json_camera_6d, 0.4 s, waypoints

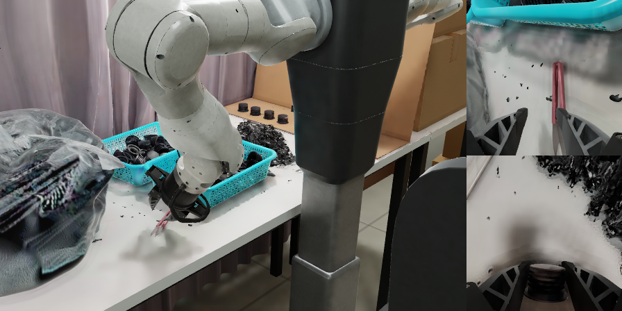R 227 -36 1644, -10 97 22, -88 -19 44, 35. L -154 120 1222, -44 51 74, 77 63 3, 31. Camera 626, 1 -92 -39
{"right": {"position": [0.227, -0.036, 1.644], "rotation": [-0.467, 0.147, -0.872, -0.878, -0.194, 0.438], "gripper": 0.035}, "left": {"position": [-0.154, 0.120, 1.222], "rotation": [0.452, -0.582, 0.676, 0.774, 0.633, 0.027], "gripper": 0.031}}

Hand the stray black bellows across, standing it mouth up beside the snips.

{"right": {"position": [0.220, -0.072, 1.626], "rotation": [-0.494, 0.106, -0.863, -0.862, -0.195, 0.469], "gripper": 0.000}, "left": {"position": [-0.186, 0.080, 1.245], "rotation": [0.446, -0.582, 0.680, 0.774, 0.632, 0.033], "gripper": 0.055}}
